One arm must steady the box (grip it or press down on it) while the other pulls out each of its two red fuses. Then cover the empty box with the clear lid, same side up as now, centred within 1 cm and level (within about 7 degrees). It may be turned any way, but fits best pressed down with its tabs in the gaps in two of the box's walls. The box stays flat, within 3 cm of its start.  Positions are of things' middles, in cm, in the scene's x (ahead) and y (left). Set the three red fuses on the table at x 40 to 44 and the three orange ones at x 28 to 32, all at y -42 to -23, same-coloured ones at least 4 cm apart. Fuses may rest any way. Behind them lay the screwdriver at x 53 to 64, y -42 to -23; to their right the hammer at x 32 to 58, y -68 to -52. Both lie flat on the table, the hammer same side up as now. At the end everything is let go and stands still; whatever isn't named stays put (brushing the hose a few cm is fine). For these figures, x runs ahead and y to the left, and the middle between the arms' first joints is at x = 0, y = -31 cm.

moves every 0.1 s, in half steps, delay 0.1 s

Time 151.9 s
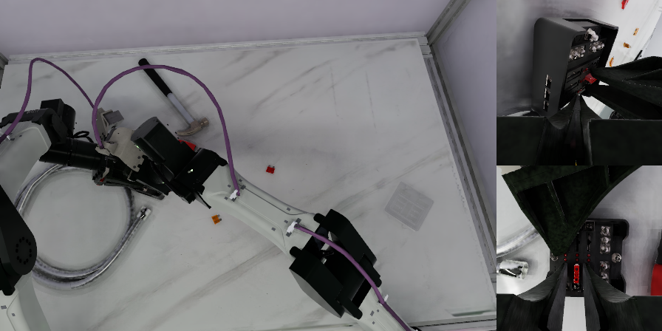C570 R445683308431569523534503594018 L443689307581559500559419503000

R510508503498500498482 L494508502504502506500
R510508503498500498489 L494508502504502506500
R508508499 L494508504504502506500
R508508499 L494508504504502506500
R508508499 L494508504504502504500
R506508498 L494508504504502504500
R506508496 L494508504504502504500
R504508494 L494508504504502506500
R504508494 L494508504504502506500
R504508494 L494508504504502504500
R504508494 L494508504504502504500
R504506494 L494508504504502506500
R504506494 L494508504504502504500
R504508494 L494508504504502504500
R504508494 L494508504504502504500
R504506494 L494508504504502504500
R503508492 L494508504504502506500
R503508492 L494508502504502506500
R496474498502498504498 L494508504504502504500
R490440505507498513498 L494508504504502504500
R481408509513498519498 L494508504504502506500
R475376514518496527498 L494508504504502506500
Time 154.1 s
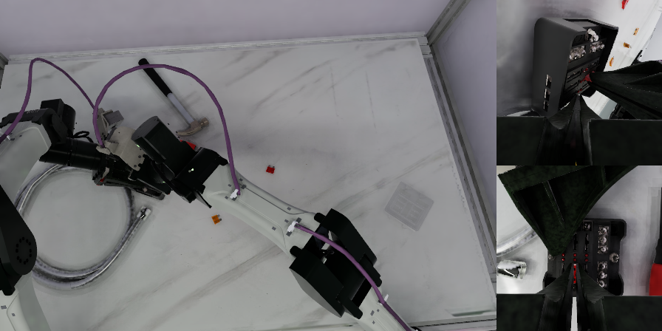C570 R445682309431568523534503594004 L443689307581559500559419503000

R467344518524496534498 L494508504504502504500
R469344518524496534498 L494508504504502504500
R467346516524496534498 L494508504504502504500
R469346518524496534498 L494508504504502504500
R469346518524496534498 L494508502504502504500
R469346518524498534498 L494508504504502504500
R469348518524498534498 L494508502504502504500
R469348518524498534498 L494508502504502506500
R470348520524498534498 L494508504504502506500
R468348520524498534498 L494508504504502504500
R468348520524498534498 L494508504504502504500
R468348520524498532498 L494508502504502504500
R468348520524498532498 L494508504504502504500
R470348520524498534498 L494508504504502506500
R500500500500500500498 L494508504504502506500
L494508504504502504500
R498496500 L494508504504502504500
R498494502 L494508502504502504500
R492460505507500509498 L494508504504502504500
R483426511513500517498 L494508504504502504500
R477392514518498523498 L494508504504502506500
R468360520522498532498 L494508504504502504500
R462328523527498538498 L494508504504502504500
R462330523527498538498 L494508504504502504500
R462330523527498538498 L494508504504502504500
R462332523527498538498 L494508504504502504500
R462332523527498538498 L494508504504502504500
R462332523527498538498 L494508504504502504500
R462332523527498538498 L494508504504502504500
R462332523527498538498 L494508504504502506500
R462334523527498538498 L494508502504502506500
R464336521527498536498 L494508504504502504500
R464342521525498536498 L494508504504502504500
R470352520524498532498 L494508504
